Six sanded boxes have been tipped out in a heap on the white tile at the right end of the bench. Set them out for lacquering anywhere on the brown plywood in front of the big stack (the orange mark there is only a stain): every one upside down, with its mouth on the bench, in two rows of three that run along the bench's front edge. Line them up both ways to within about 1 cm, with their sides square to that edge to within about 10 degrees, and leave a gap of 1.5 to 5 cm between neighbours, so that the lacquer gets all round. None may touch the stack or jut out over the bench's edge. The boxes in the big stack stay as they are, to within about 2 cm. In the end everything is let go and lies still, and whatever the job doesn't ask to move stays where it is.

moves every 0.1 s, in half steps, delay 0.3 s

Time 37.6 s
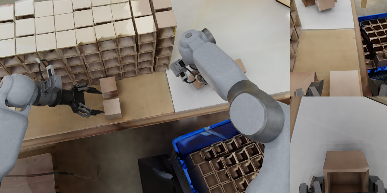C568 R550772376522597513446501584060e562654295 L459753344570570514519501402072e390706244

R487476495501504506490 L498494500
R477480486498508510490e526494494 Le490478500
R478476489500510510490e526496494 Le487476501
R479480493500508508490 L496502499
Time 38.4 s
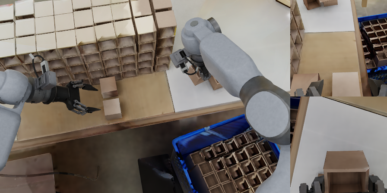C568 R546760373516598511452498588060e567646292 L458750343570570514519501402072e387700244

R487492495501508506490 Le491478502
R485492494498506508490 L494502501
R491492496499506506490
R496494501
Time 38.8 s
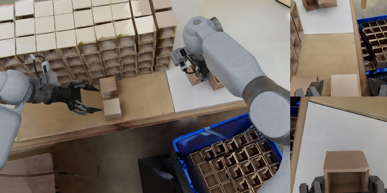C568 R543759372512599509457497590060e569646292 L459750343570570513519500402072e387699244

R500494502
R500496502
R500496502
R500496502
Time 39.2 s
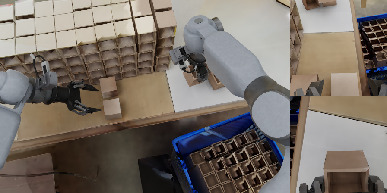C568 R542759371510599508460496591060e569646292 L459750343570570513519500402072e387698244

R500496502
hold
hold
hold
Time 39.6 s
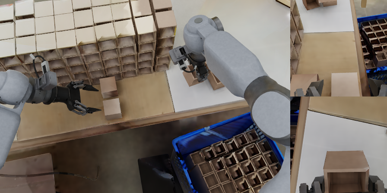C568 R542759371509599508459496591060e570646292 L459750343570570514519500402072e386698244

hold
R497498497498504510490
R495498497495508519490
R494494499492512525490
R488494497491514529490
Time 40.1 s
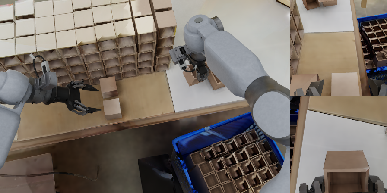C568 R541758371507599508460496592060e571647292 L459750343570570514519500402072e386698244

R484490496492514531490 L508498502511502498518
R487490495491516531490 L514496503521502499518e481500475
R481488493490516533490 L525498498527504498513e479506468
R479488493490516533490 L534500496531508499500
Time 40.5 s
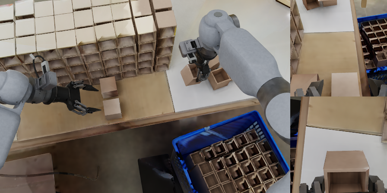C568 R539757370487599502470494595060e578650291 L459750344570569516519504402077e385698243

R478486490491514531490e527512492 L548498497533508500500
R473484491491514531490e525512492 L555492501533508498500
R476484490491516531490 L564490501535508498500
R476484488490516533490 L565492501535508498500
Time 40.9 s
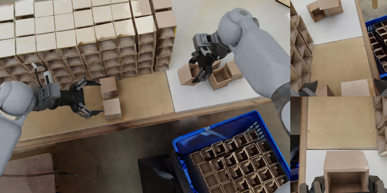C568 R534754368464593497482496598060e585654289 L464749346571564529516526405089e382700238

R472484487490514533490 L570490498535508498500
R470484487490514533490 L567490502535508498500
R474486488490516533490 L572490501535510498500
R476488488491516531490 L570494500535508498500e520540495
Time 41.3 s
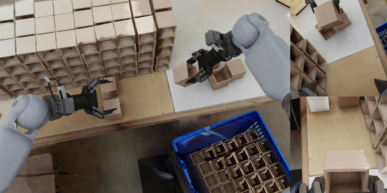C568 R529750366444582496494501600060e592658287 L476746348573554542512550415089e382704234

R478488489491514531490 L570494500535508498500e524542495
R478488489490514533490 L569492502536508496500
R481490491490514533490 L568490506536508496500
R483492492490514533490e521528489 L569496504533508498500
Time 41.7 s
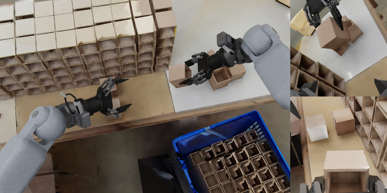C568 R524747364426567498505508600060e598664284 L489744350576541551508572431089e385710234

R485494492491514531490 L566500508533506498500
R492500492490514526490 L561500511535506498500
R491498494492512525490 L555506511533508500500
R491494496494510525490 L546506515531506499500
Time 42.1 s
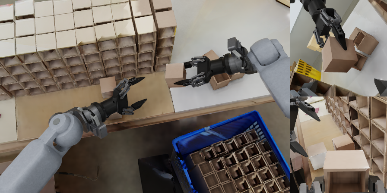C568 R521744363412548503512517598060e603670281 L502740353579524557507588453089e391717235

R495498497497506514490 L540510522519502498500
R499504498 L541514524506502499500
R496496501 L541508526
R498496501 L538504530e543516525
